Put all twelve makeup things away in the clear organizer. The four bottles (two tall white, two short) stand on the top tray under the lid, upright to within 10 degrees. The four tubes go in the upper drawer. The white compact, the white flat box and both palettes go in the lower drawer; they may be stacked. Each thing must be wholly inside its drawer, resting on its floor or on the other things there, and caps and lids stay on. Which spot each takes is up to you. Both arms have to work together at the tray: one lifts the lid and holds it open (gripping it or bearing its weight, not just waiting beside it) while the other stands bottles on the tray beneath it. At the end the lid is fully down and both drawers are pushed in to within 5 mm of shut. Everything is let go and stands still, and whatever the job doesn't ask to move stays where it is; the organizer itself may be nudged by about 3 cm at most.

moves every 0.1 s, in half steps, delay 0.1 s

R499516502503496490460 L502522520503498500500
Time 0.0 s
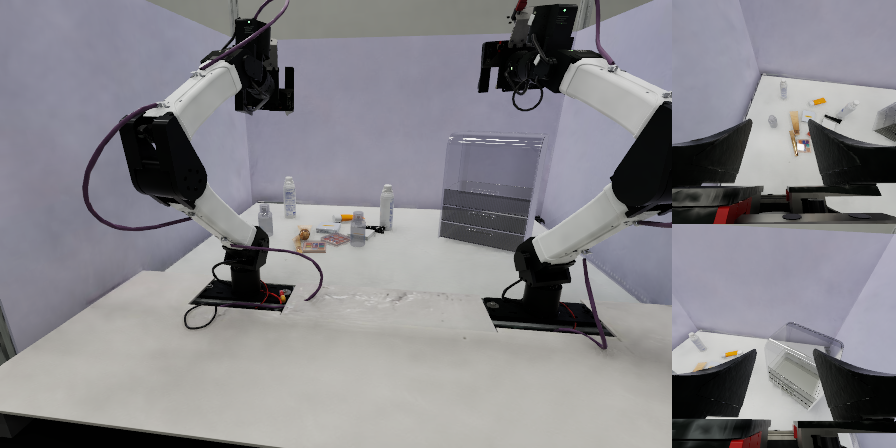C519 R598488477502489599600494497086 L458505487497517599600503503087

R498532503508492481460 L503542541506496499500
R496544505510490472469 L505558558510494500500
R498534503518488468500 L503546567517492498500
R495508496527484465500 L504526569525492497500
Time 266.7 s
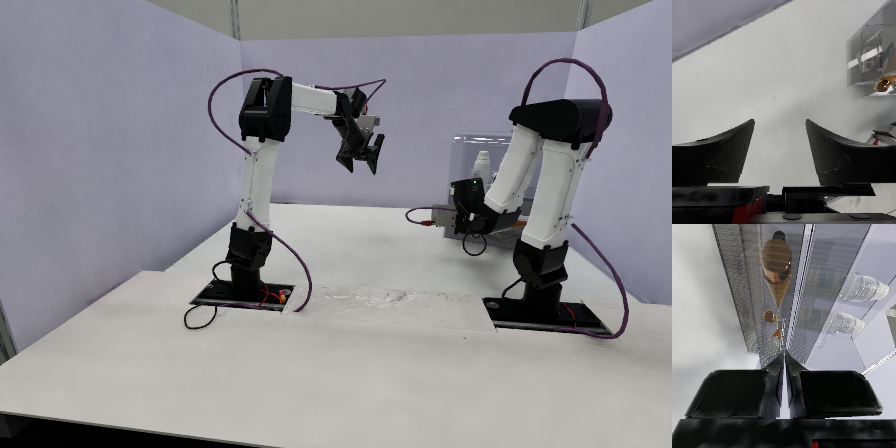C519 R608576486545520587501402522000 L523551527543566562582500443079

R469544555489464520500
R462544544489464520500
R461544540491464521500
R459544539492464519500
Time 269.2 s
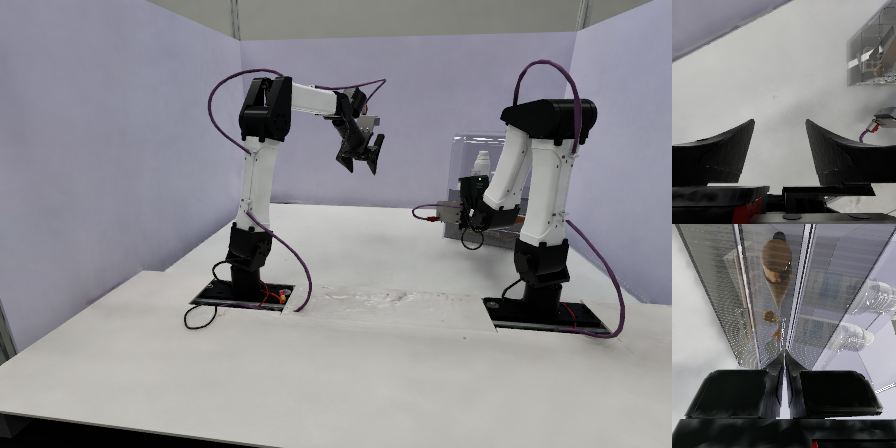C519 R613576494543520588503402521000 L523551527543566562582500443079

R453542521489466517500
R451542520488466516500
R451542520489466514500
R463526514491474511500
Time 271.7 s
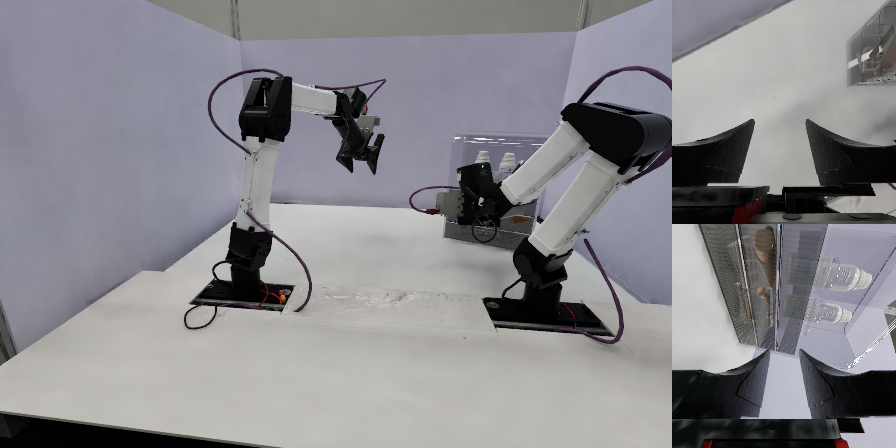C519 R608568480542523588503403524044 L523551527543566562582500443079

R469516506498480509500
R471514508500480510500
R471514508500480510500
R471514508500480510500
R471514508500480510500
R471512508500480510500
R471514508498480509500
R471512508498480509500
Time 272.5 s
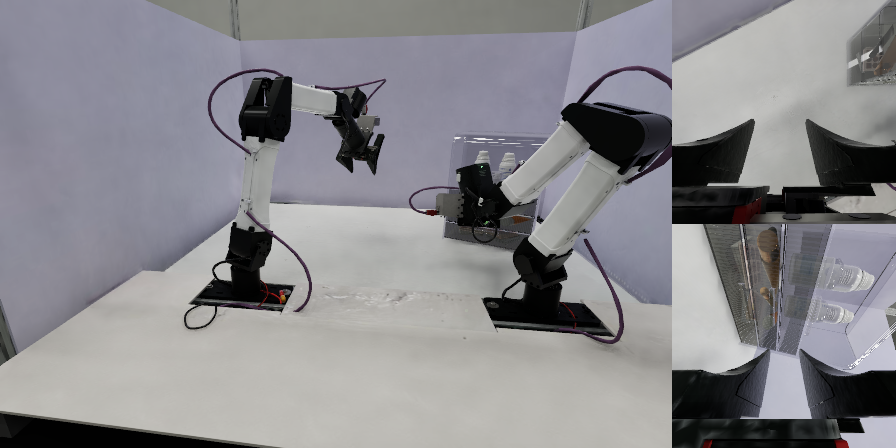C519 R608568480542524588503403524044 L523551527543566562582500443079

R470512509501480508500
R470510509501480508500
R470510509503480510500
R470510509503480510500
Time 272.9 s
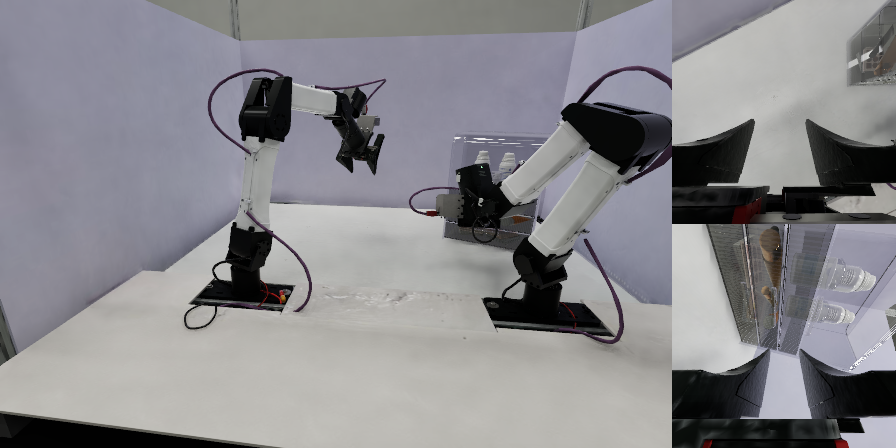C519 R608569479542524587503403525044 L523551527543566562582500443079

R470510509503480510500
R470510509503480510500
R470508509503480510500
R471506510503480510500
R474502513503482510500
R477498513503484510500
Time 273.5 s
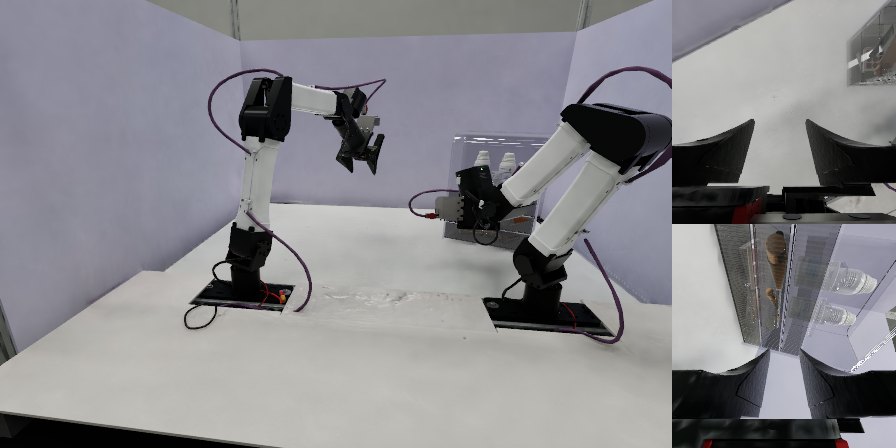C519 R607570479540525588503403526044 L523551527543566562582500443079

R477498513503486510500
R479498511503486510500
R479500511504486508500
R479500511502486507500
R479498511502486507500
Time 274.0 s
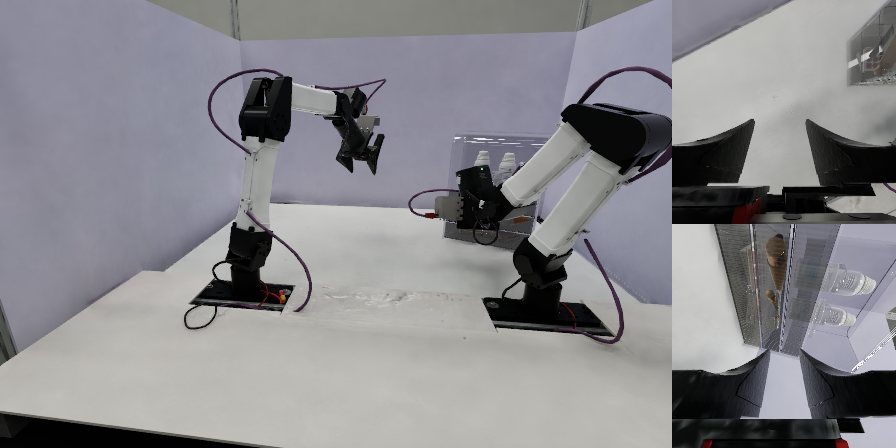C519 R607570479540525588503403525044 L523551527543566562582500443079

R479500511502486507500
R480500509502486507500
R480500509502486507500
R479500511502486507500
R479500511502486507500
R479500511502486507500
R479500511502486507500
R480500509502486507500
R483500509502488507500
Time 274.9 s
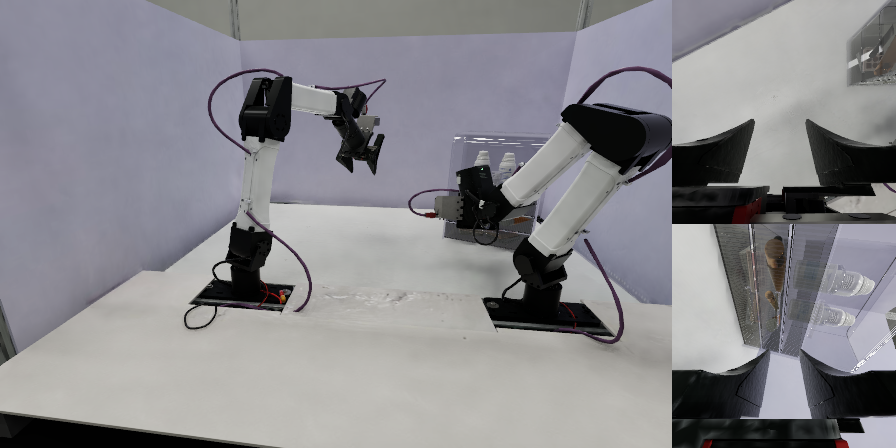C519 R606570480538525589504403525044 L523551527543566562582500443079

R487500507501490506500
R488498506501492506500
R491498505502494504500
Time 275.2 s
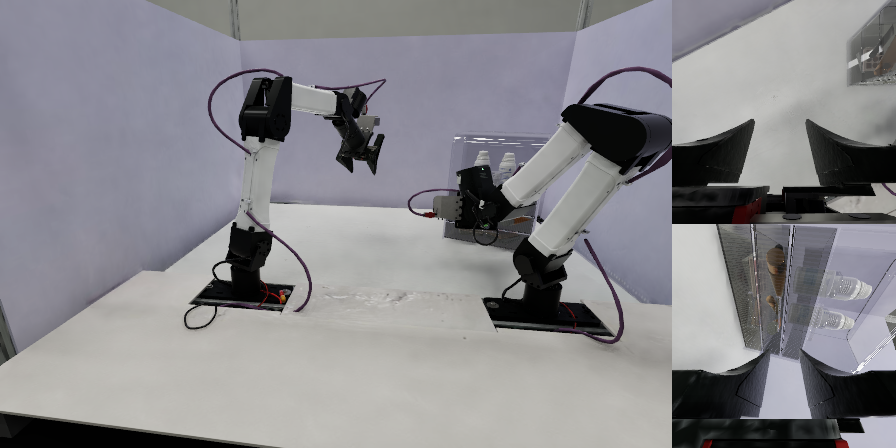C519 R606570480536525590504403525044 L523551527543566562582500443079

done
